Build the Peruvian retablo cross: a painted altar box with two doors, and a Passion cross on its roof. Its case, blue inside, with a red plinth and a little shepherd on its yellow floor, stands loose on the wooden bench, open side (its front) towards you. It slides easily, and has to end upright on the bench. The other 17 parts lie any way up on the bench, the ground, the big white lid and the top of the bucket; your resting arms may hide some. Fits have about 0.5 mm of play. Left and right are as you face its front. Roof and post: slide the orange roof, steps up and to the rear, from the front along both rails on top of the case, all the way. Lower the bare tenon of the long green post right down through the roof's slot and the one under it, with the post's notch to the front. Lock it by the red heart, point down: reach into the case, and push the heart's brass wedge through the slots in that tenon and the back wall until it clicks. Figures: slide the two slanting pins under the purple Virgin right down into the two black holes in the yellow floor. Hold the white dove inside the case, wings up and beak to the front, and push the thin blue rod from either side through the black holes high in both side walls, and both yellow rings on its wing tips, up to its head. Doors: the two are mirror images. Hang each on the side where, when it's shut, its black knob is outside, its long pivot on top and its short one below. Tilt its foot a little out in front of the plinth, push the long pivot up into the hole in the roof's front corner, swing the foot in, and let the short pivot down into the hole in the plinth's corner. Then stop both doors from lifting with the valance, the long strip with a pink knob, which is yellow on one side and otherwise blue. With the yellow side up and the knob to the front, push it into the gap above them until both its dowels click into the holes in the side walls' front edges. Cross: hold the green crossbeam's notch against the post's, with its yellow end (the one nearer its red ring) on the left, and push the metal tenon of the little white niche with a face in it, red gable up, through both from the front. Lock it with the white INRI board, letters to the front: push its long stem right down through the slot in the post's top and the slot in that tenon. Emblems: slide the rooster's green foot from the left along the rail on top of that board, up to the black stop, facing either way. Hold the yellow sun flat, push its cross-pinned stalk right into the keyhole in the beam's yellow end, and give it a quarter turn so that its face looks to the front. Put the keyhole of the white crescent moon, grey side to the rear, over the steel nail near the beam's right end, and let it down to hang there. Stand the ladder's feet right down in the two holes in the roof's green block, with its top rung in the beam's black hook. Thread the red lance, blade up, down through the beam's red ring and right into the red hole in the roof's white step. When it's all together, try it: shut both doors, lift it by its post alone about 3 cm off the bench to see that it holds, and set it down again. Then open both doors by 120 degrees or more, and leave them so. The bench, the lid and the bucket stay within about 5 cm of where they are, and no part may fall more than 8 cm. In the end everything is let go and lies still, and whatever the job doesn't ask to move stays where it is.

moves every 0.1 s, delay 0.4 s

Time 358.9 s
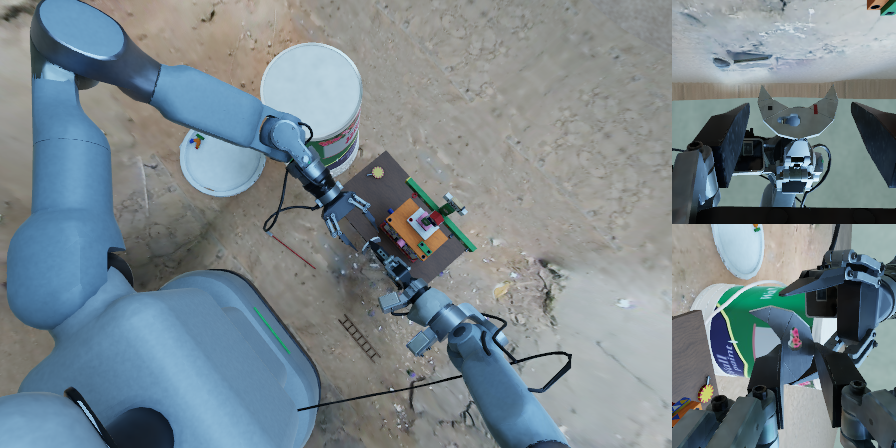C582 R516697267441536572478407528021e557584183 L514702265564535432573500568065e400617332

L505502494
L503501497
L502500499
hold
hold
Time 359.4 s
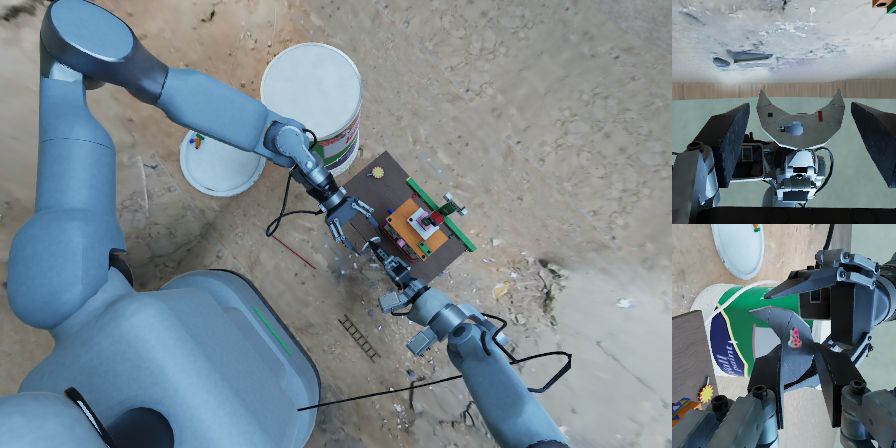C582 R516697267441536572478407528021e557584183 L516703262564535432573500568065e402618332

L501500500499500500460
L501500500499500500460
L501501500500500500460
L501501500500500500460
L501500499500500500460
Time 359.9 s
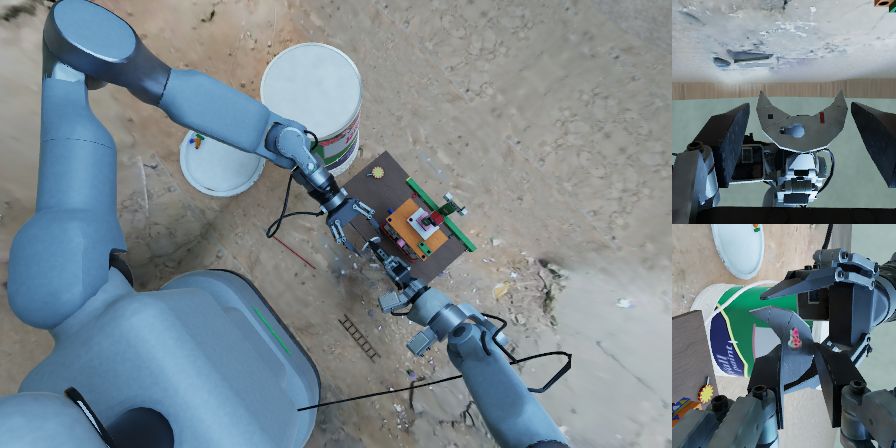C582 R516697267441536572478407528021e557584183 L517703262564535431573500568055e403618332

L501500500
L501500500
L501500500
L501500500
R500500500500500500514 L501500500
R499500500500500500513
R503497494501499499511 L500500500
R508495488
R510495484504498498500
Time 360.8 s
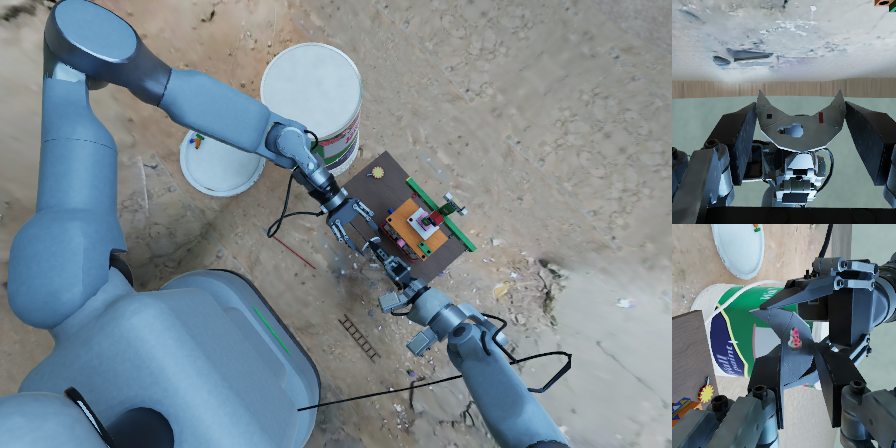C582 R516697267441536572478407528022e557583182 L517703262564535431573500568055e403618332

R506496482506495497500
R505500483509493496500
R502502483512492494500
R501505483513492494500e509518485
R501505484513492494500e509519485
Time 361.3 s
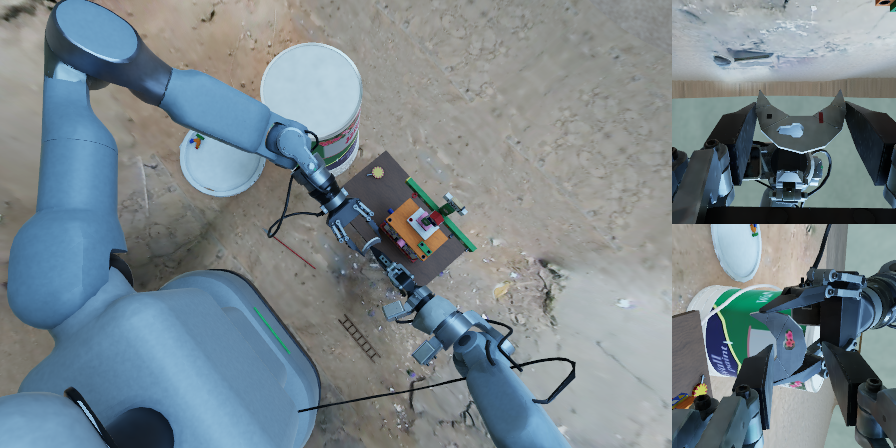C582 R517695262438533571475406522033e557583179 L517703262564535431573500568055e403618332

R503505487514493494500 L507498498493496502490
R503504488515493494500 L514496496487492504490
R504506489515493493500 L516497494485492505490
R506506491515493492500 L516496494485492505490
R508506494515494492500e506522484 L516497494485493505490
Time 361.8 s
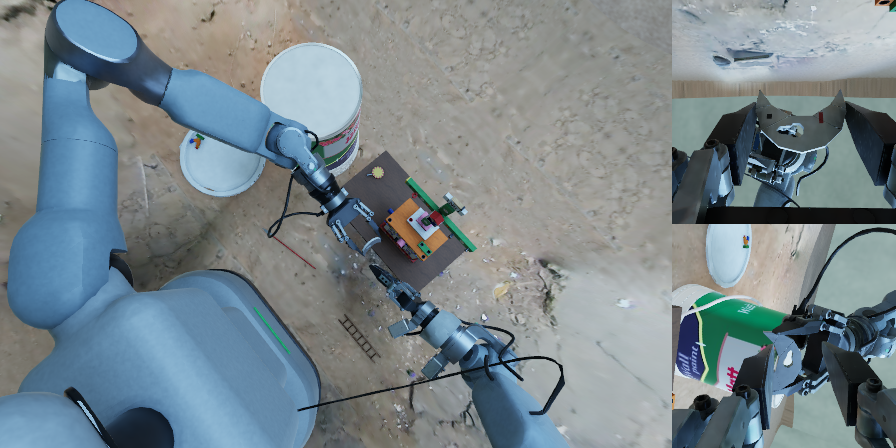C582 R516695253429523567462408492033e561591173 L518702262566532432571504570055e404620332

R511507496515495492500e506524482 L516497494484493505490
R514507501515497492500 L517497494484492504490e505519498
R516508503515497492500 L516497494485492504490e504520498
R518509505515497491500 L516496493485492505490
R521511507515498490500e503528487 L517495494485492505490
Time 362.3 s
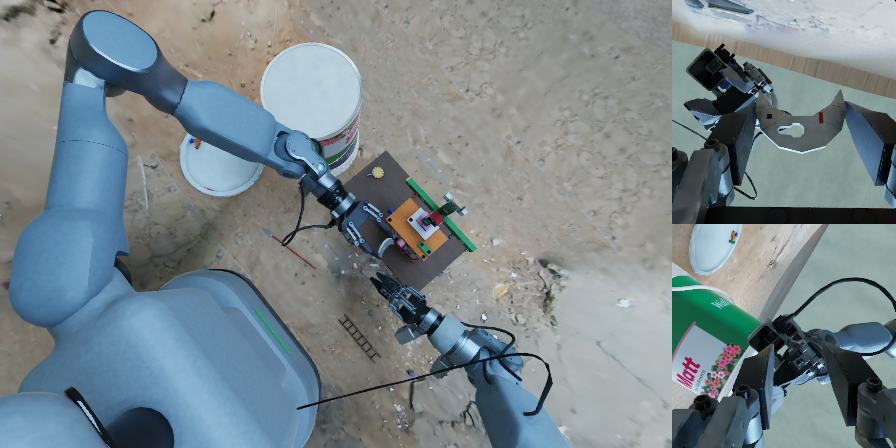C582 R518697247423514563453421461033e564601168 L527699260574520435557532575055e408625332

R524511511515498489500e502530484 L516496493484493505490
R528511516515500489500 L516496492484493504490
R529511519514501488500 L516496493485492504490
R530514519512501488500e499527498 L516496494485492504490
R520509512507501492500e499523490 L509496493491496502490
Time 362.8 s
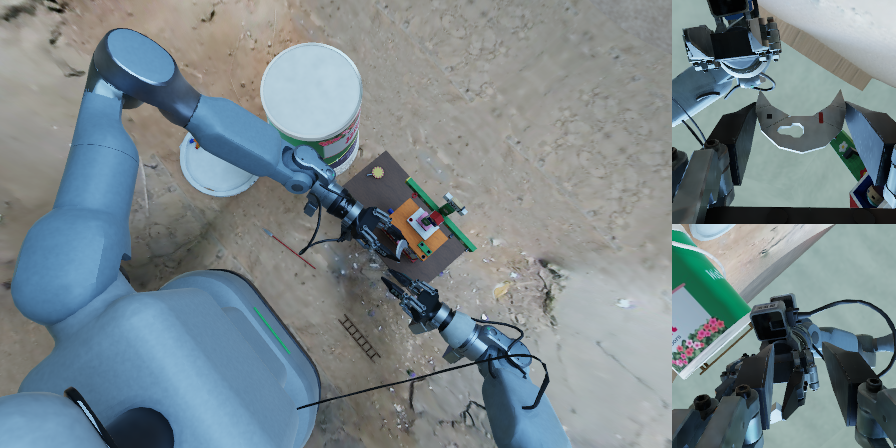C582 R526702250422510561445444439033e565613165 L536696258582510444541557571055e411633331

R522508515507503493500 L508497493492497502490
R526510519508502490500 L512495496488494503490
R524511518507502490500 L511496493490495503490
R525511518505503490500e497520497 L510496493491496503490
R527514520504503489500e497523496 L511494494489495503490e501516495
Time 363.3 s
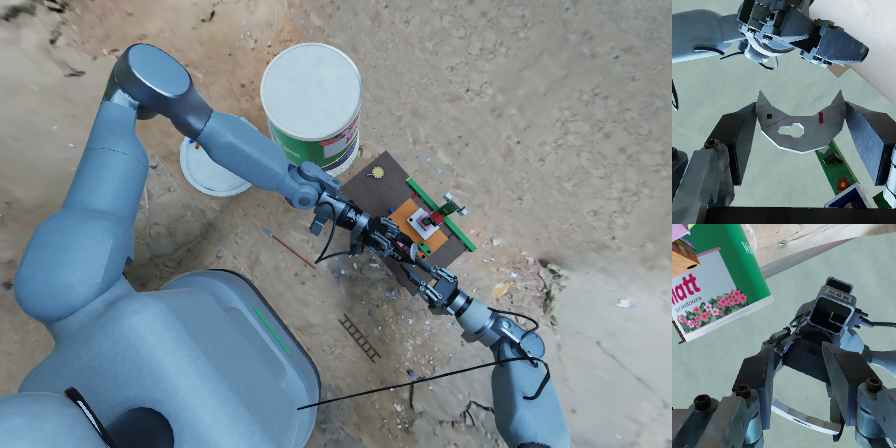C582 R537706257424512564437465431033e565624163 L542695257587505452530573561055e414639329

R530509523505504491500 L511495493489495502490e500518494
R528510523504504490500 L510496493489495502490
R528513522503504489500 L511496494489495503490
R529514521502504488500e496515507 L511495494489495503490
R518509512501503493500e497515498 L514493493487493503490
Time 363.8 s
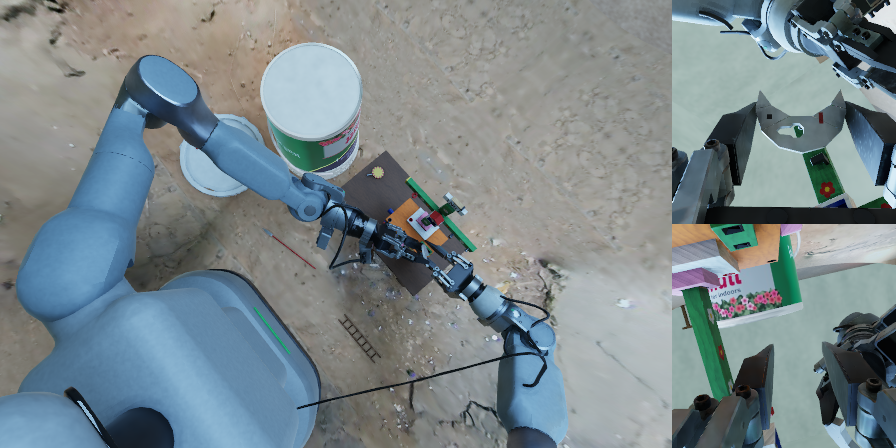C582 R550712268429519568430487430033e564633166 L549693255592502461518586548055e415646327

R508500505 L516494493485492504490
R503501500 L516493490484493504490
R503502499 L516493492484492504490e504525487
R502502499e498508493 L516493493485492504490e503526485
R501502499e498510491 L515493494485493503490
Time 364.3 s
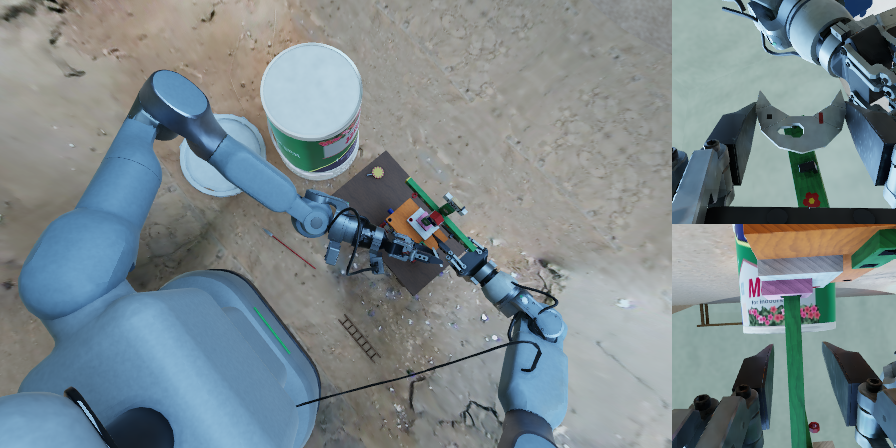C582 R560716276435525572426500433033e563638169 L556691254596501473507596529055e418653324

R502499501 L510494496492496501490
L508497499495498501490
L509498502495498502490
R501502499 L510497501496498501490e501512492
Re497509493 L508498502e499512492
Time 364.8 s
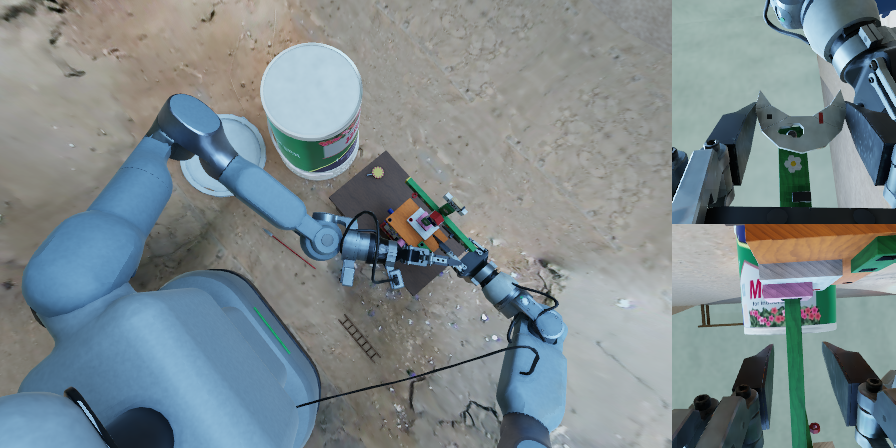C582 R560716276435526572425500433033e562640167 L563689252599503485498600506055e421663318

Re497511492 L506500503
R502497502 L506500504
R501498501 L506499503499499500490
L506499504
L504498502
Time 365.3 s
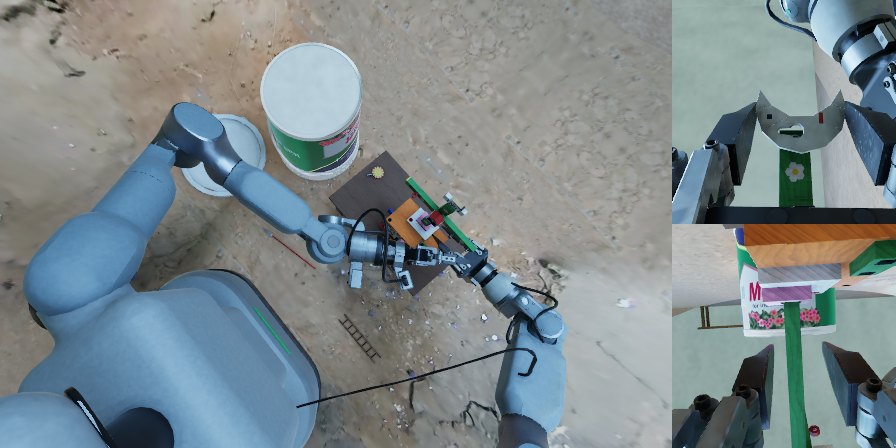C582 R560717275436526572425499434033e562642166 L567688254599504487496600501055e421666316

Re499505497 L502499500e498504497
Re499505497 L501499499e498504497
hold
hold
hold
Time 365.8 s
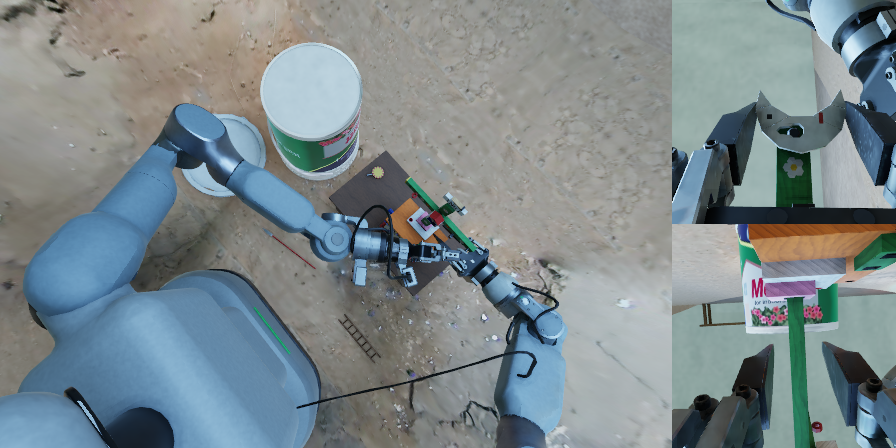C582 R560717276436526572425499433033e561643165 L569688256599504488496600501055e422666316

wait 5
R495502505
R490504511499499499500
R486504513
R488501512
R492502509e497509500
R493501507e496510498
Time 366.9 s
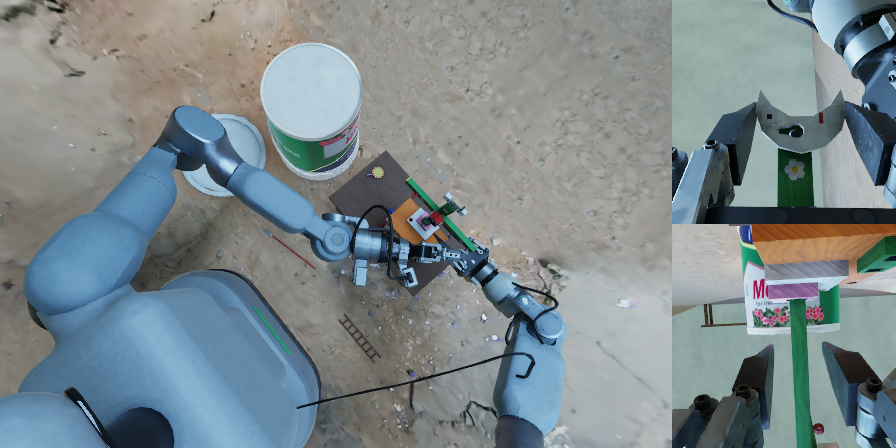C582 R559718277436527572425499434033e561644164 L569688255599504488496600500055e422667315

R494499508
R494500507
R493501507
R493501507
R494501506e497508500
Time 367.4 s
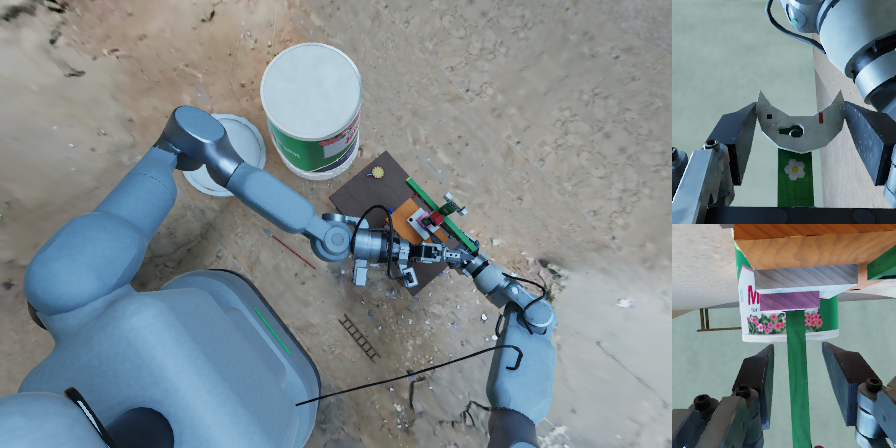C582 R556719281436527571426499433033e560647166 L569688255599504488496600500055e422667315

R496501503e497508498
R498498503
R499498501
hold
hold
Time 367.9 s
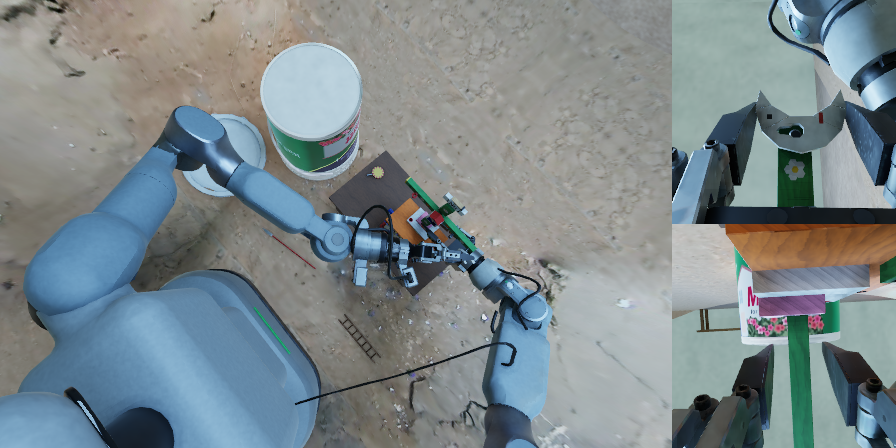C582 R554720283436527571426499433033e559648166 L569688255599504488496600500055e422667315

R498500501
R498500501
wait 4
R499499501500500500492
R500499500500500500492
R500500500500500500484
R501500500500500500484
R501500500500500500486
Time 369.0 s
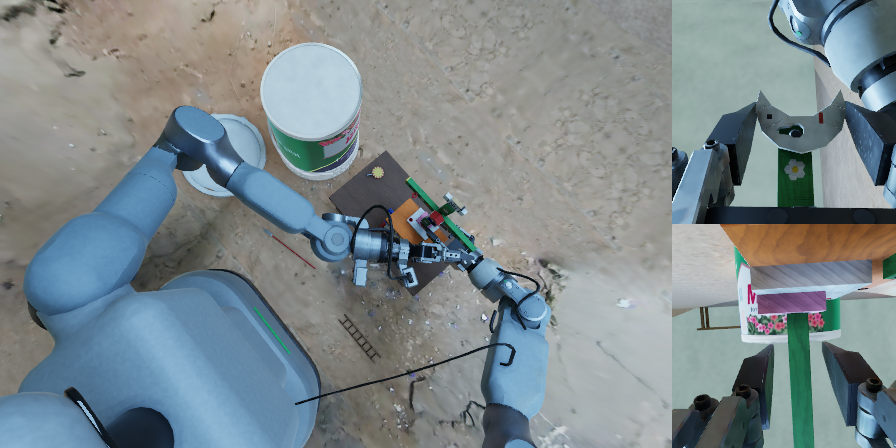C582 R553720284435527571426499433032e559649166 L569688255599504488496600500055e422667315

R501500500500500500489
R501500500500500500491
R501500499500500500495
R501500499500500500495
R501500500500500500495
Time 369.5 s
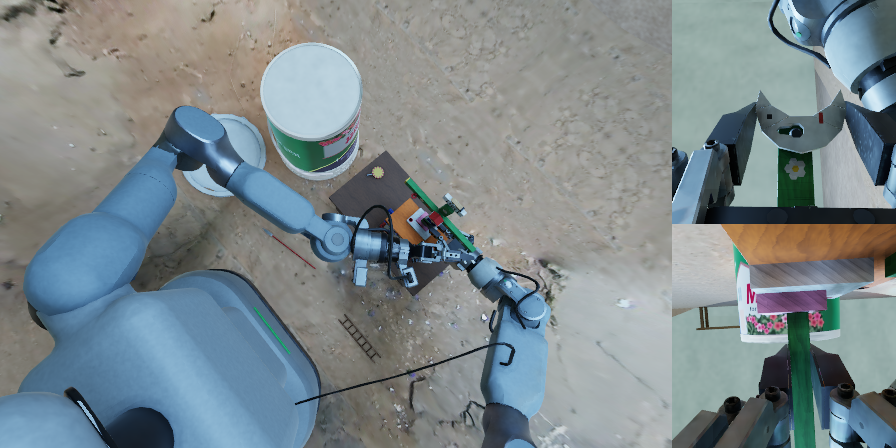C582 R553720284435527571426499433012e559649166 L569688255599504488496600500055e422667315

L502500501500498501490
L504500502500496502490
L502500500
hold
hold
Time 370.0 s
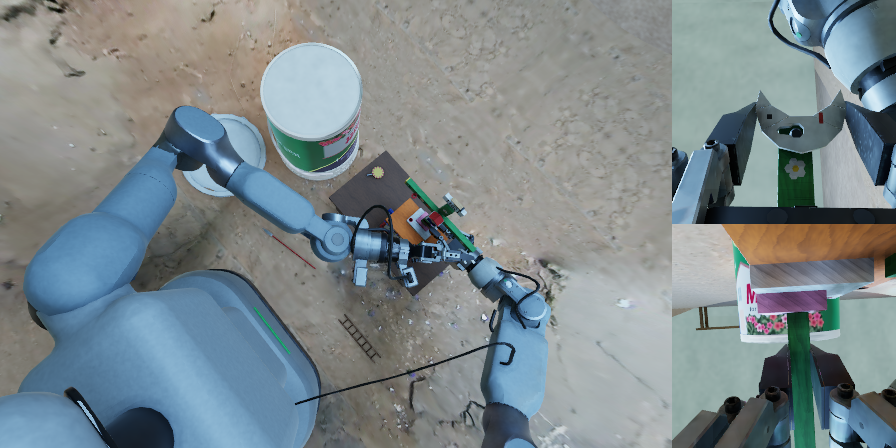C582 R553720284435527571426499433012e559649166 L569689256599504490496600500055e422667315

hold
hold
L500500500500499501490
hold
hold
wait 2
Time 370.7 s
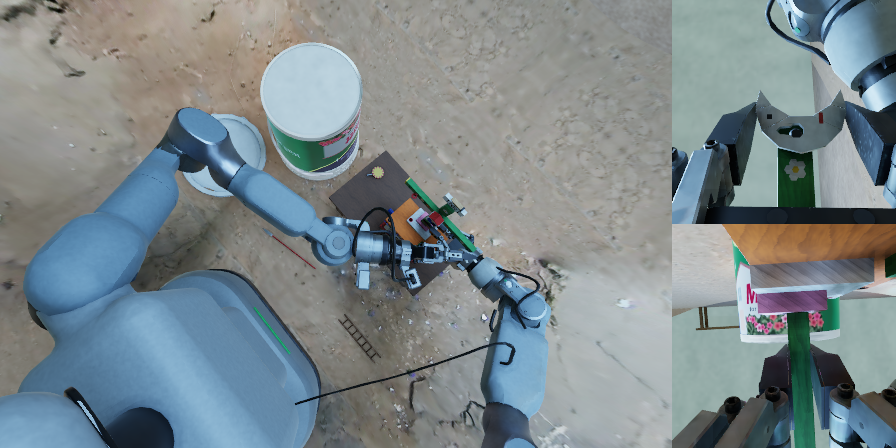C582 R553720284435527571426499433012e559649167 L570689256600506492494600500055e423668315

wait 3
L501499501
L501500502
L502500502
L502500502
L503500503e496507496
L503501503e495508495
L502502504
L502502503
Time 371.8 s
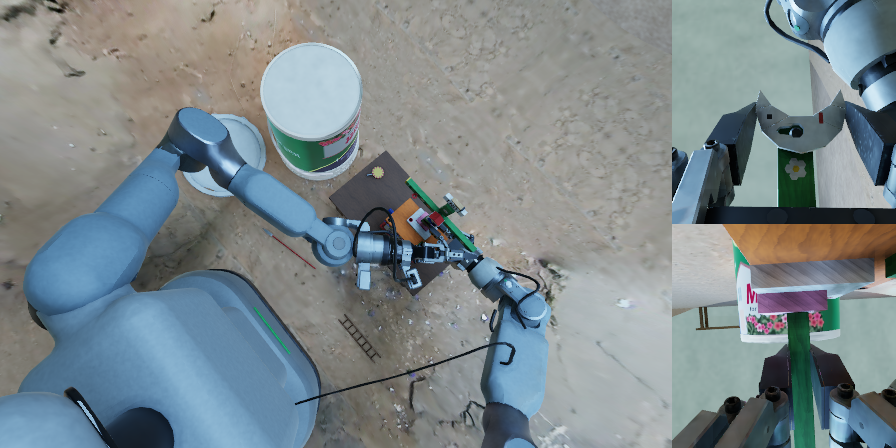C582 R553720284435527571426499433012e559649167 L570688256600506492494600500055e423668314

L502502503500500501490
L502501503
L502500503e496507495
L502501503e495508494
L501502503
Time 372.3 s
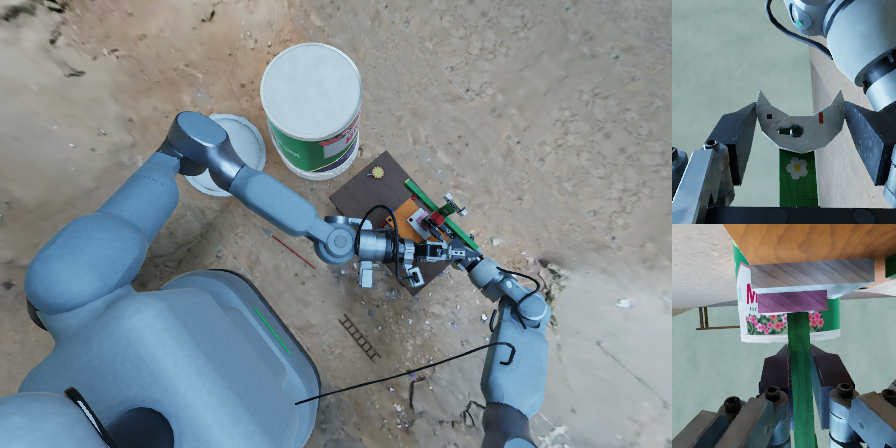C582 R553720284435527571426499433012e559649167 L571688257599507492493600499055e422670313

L501502503
L501502502
L501502501
hold
hold
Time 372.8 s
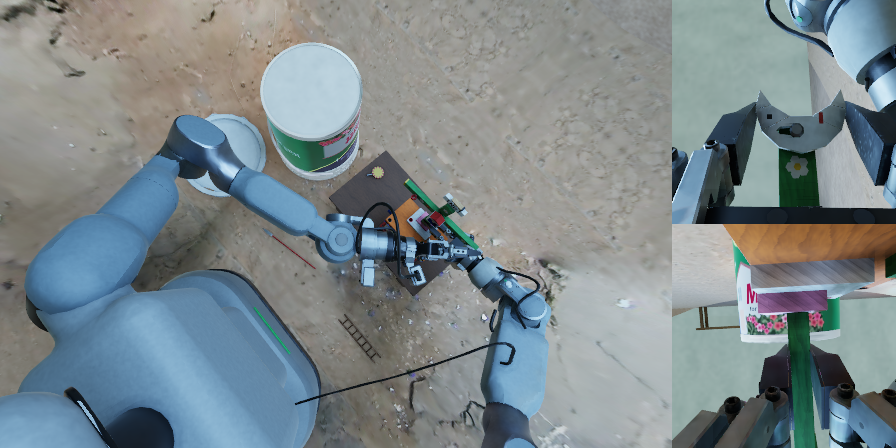C582 R553720284435527571426499433012e559649167 L572688258599507492493600499055e421671312

L500501502
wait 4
L500502501
L501502502
L500502501
L500503501
L500503501
L499504500e496508494
L499505500e495509493
L499505500
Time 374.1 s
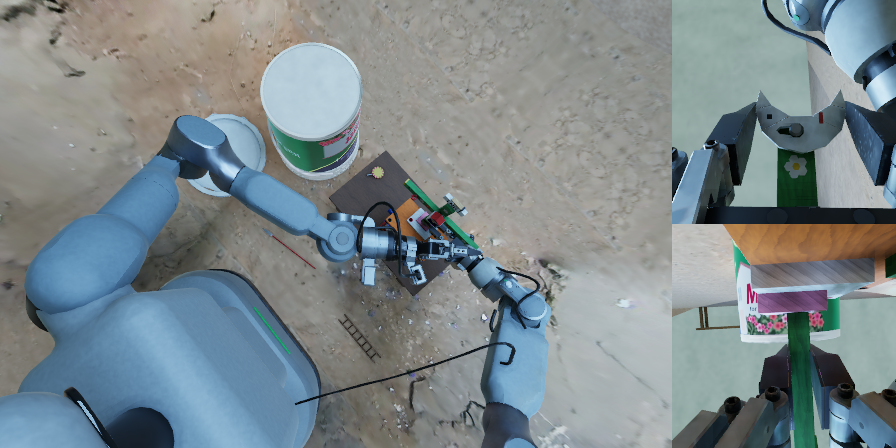C582 R553720284435527571426499433012e559649167 L573689258599507492493600500055e421672312

L499505500
L499505500
L499505500
L499504500
L499504500
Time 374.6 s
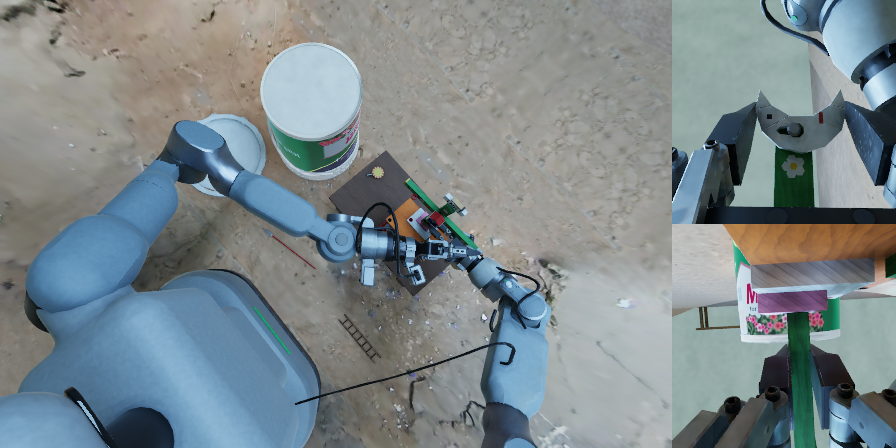C582 R553720284435527571426499433012e559649167 L572689258600506492494600500055e420674310

L499504500
L499504500
L499504500
L500500500
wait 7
L500500500500500499509
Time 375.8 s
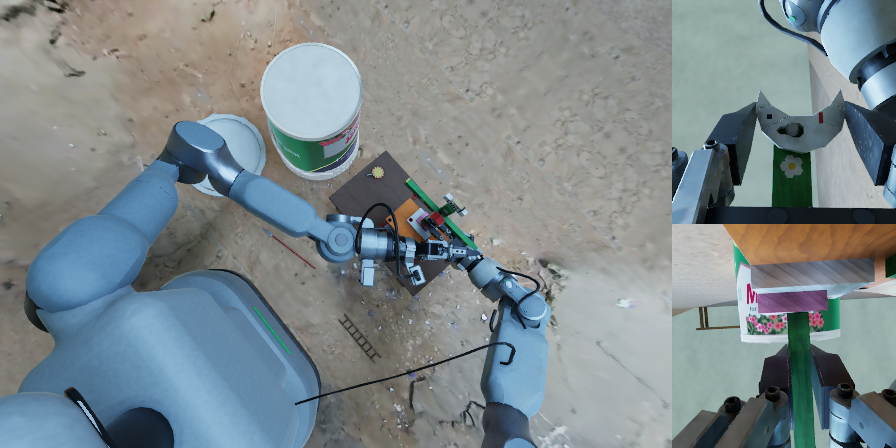C582 R553720284435527571426499433012e559649167 L572689258599507492493600500055e420674310

hold
hold
hold
hold
hold
hold
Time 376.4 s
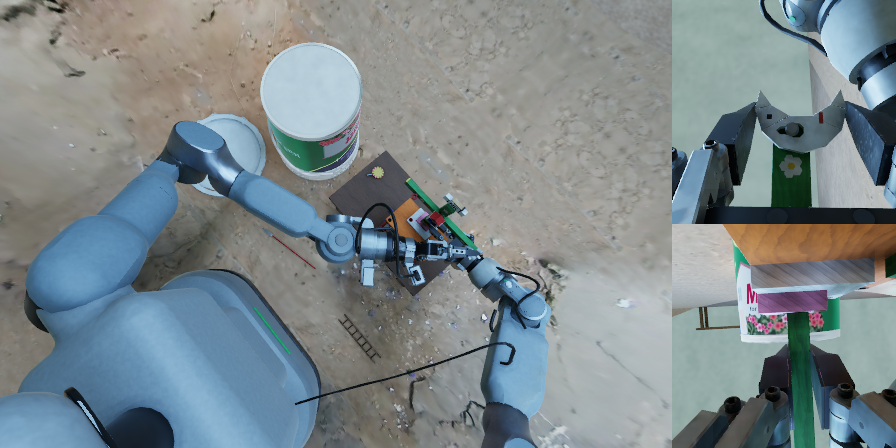C582 R553720284435527571426499433012e559649167 L572690258600506492494600499055e420674310

L500500500500497500500
L501499500500494500500
L500500499500496500500
L500499498e496508492
L500499499e495509492
L501498500
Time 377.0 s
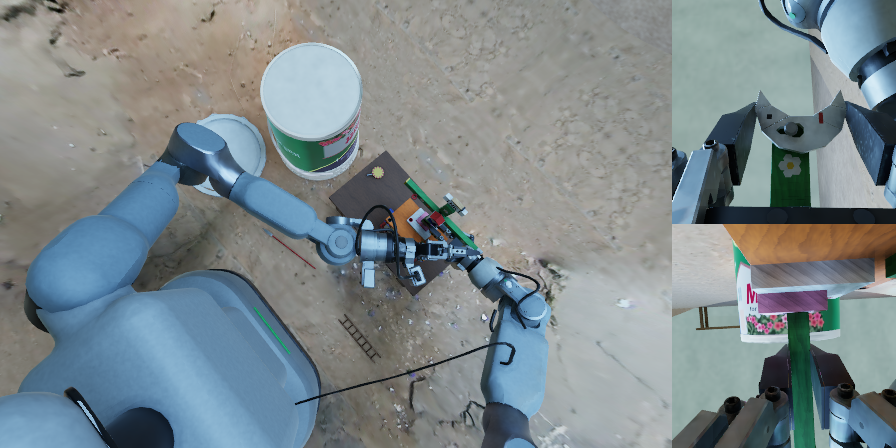C582 R553720284435527571426499433012e559649167 L573690258600506497494600500055e420675309

L501497500
L501497500
L501497500
L501497500
L501497500
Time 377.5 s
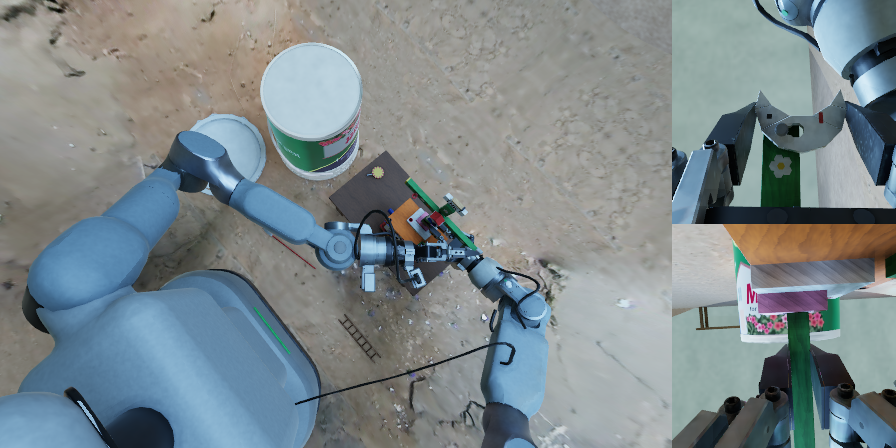C582 R553720284435527571426499433012e559649166 L572691258600506498494600500055e419678307

L501497499
L501497499
L500497499
L500497500
L500497500
L500497499
L500497499
L500497499
L500497499
L500497499
L500498499
L500498500
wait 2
R500500500500500500540 L500499500500500500523
R500500500500500500540 L500500500500500500523
R499499500500500500540 L500500500500500500516
R499499501500500500521 L500500500500500500505
R504497494500500500509 L497500500
R509496488 L494499500
R512495482500503502500 L490500501e486506495
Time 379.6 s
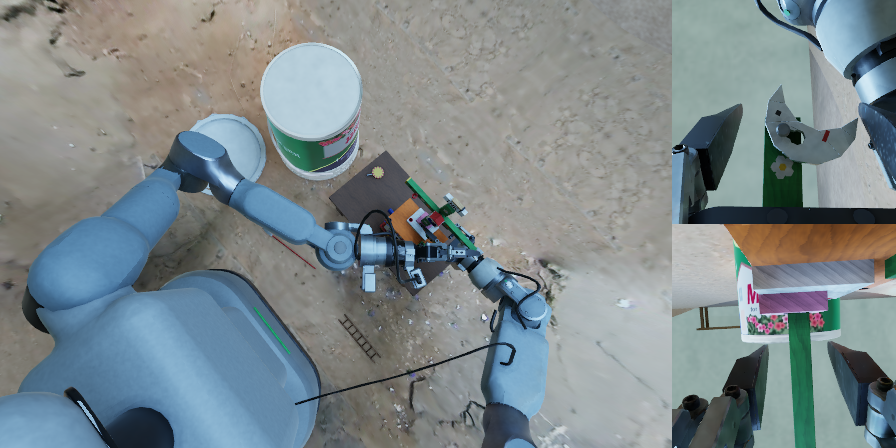C582 R553720284435527571426499433052e559649166 L572691258600506498494600499077e419678306

R511495481501506504500e497506474 L487500501e483507494
R505500479501509507500e494510464 L487501502
R500503479501512510500 L488500501
R496505478500514511500 L486500500
R495506478500514511500 L483499501
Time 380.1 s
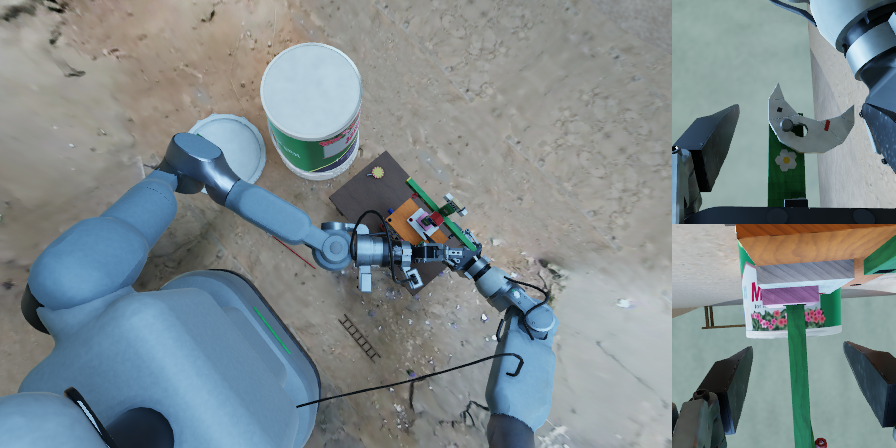C582 R559718277438526574423498436060e559649159 L569690258600506498494600500078e416679306

R492506479500514512500 L489500500e485505495
R493506479500514512500 L496500499e491507492
R492506478499514512500e484505464
R493506479499514512500e483504465
R492505479499514512500
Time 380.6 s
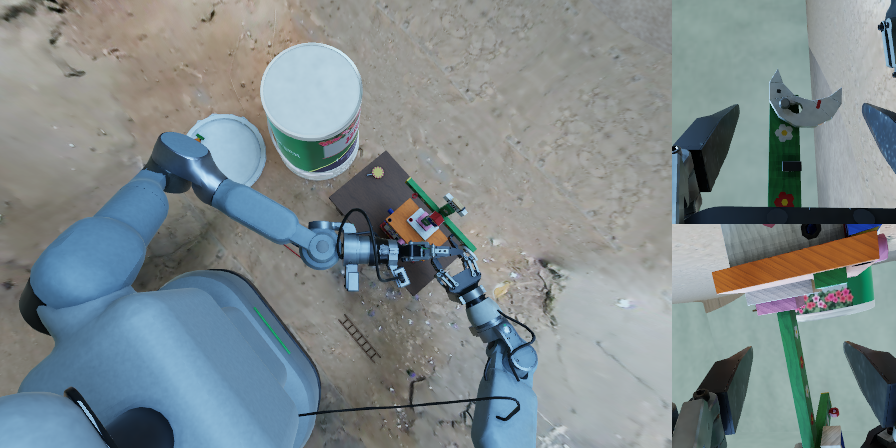C582 R561720267454516588411485457060e555651141 L563690258600506498494600500078e410679306

R493506480498514512500
R493506479498514512500 Le496506493
R492507480498514512500 Le495507492
R491508480497513513500
R490508480496512513500e486495478
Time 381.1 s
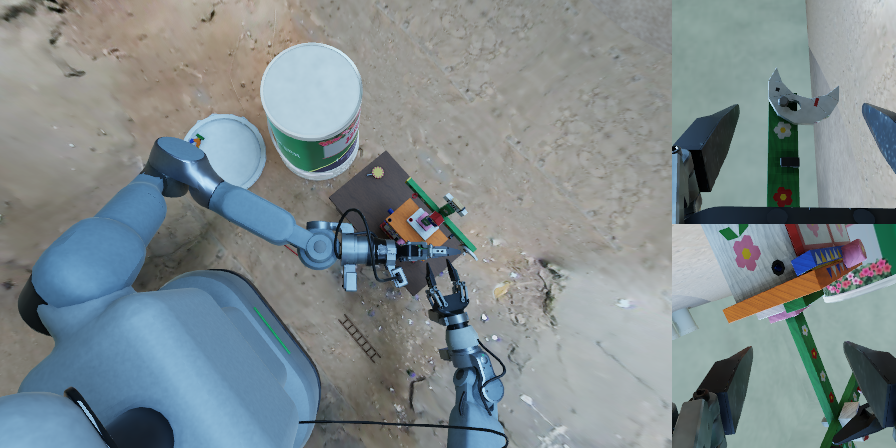C582 R561723256478511597408465483060e548650124 L562690259600506498493600500078e408681304

R492508480496513513500e486495479
R493507480496513513500
R491508481496512513500
R492508481496513513500 Le497505494
R490510481495512514500 Le496505493
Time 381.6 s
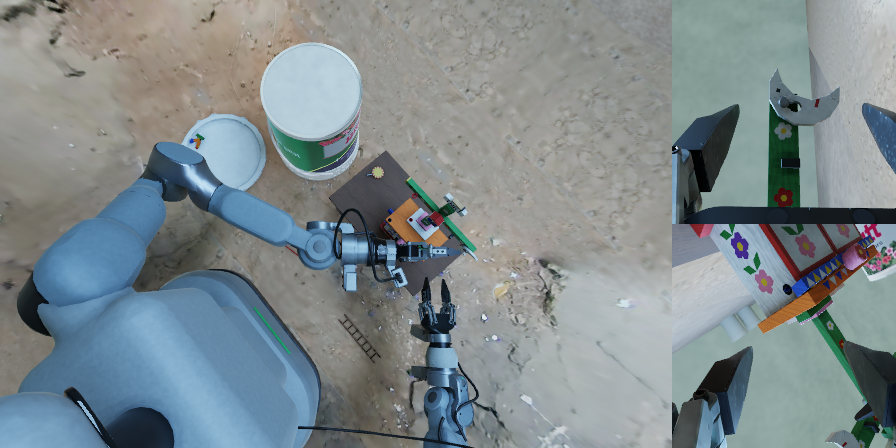C582 R560727246502515599417446510060e542646113 L562690258600506498494600499078e406682302

R490510482495511514500
R490510483495511514500
R489511483495511514500e492493489
R489511483495511514500e492493490
R490511483495511515500
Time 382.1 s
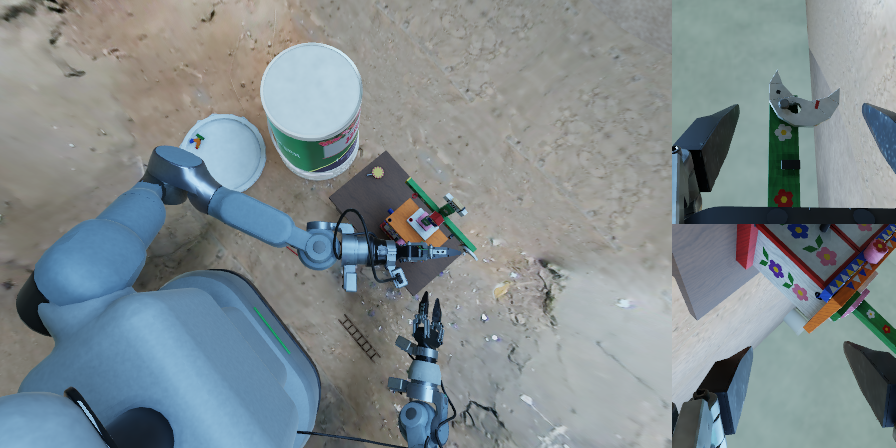C582 R559732234522527594439429535060e538641106 L562690258600506498494600499078e406684301

R490511484494510515500
R489511484494509515500 Le497504495
R489512485495509515500 Le497504494
R489513485494509515500
R488514486494508516500
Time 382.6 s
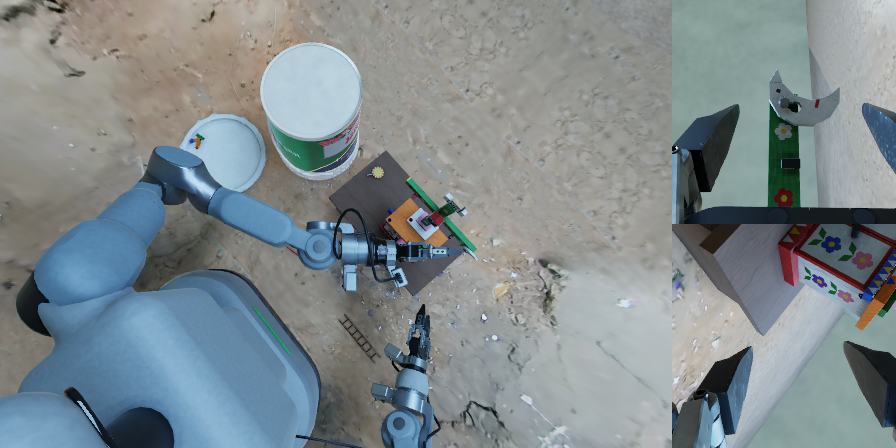C582 R557739225532542585466422552060e536637102 L562690258600506498494600499078e406684301

R488513487495508516500
R489514486495508516500
R488515486495507516500
R489516487495507516500
R489517488495507516500
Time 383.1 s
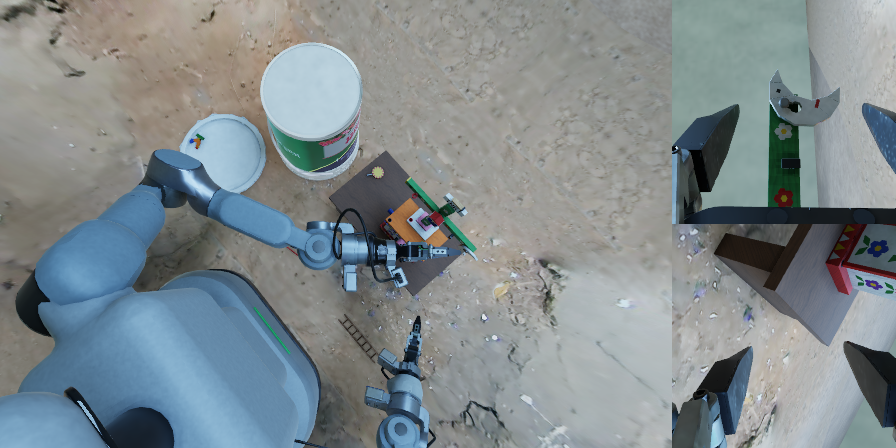C582 R552747215531562572502424565060e535632100 L562690258600506498494600499078e405685299

R490518488495506516500
R489518487495506516500 Le498503495
R489519488496506516500 Le497504495
R488521489496505517500
R489522488496505517500
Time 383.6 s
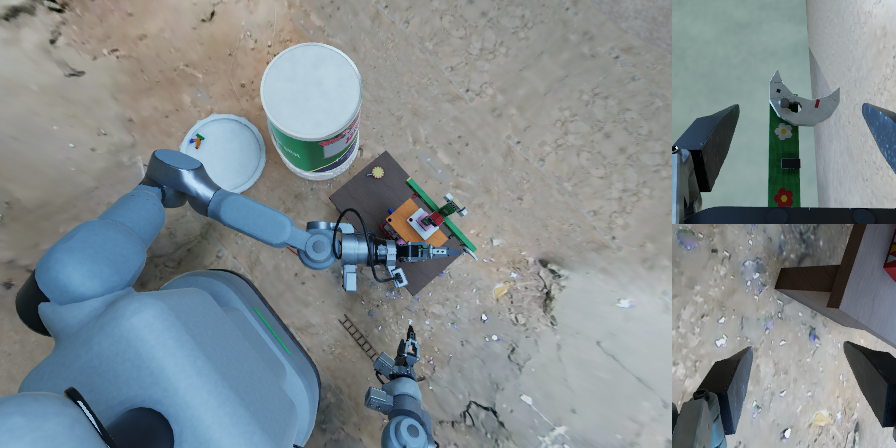C582 R546757207518577562533436570060e535631100 L562690258600506498494600499078e405685299

R489522489497505517500e497515501
R487524488498504517500e496518502
R486526487498504518500
R486528485497504518500
R487528487498504518500
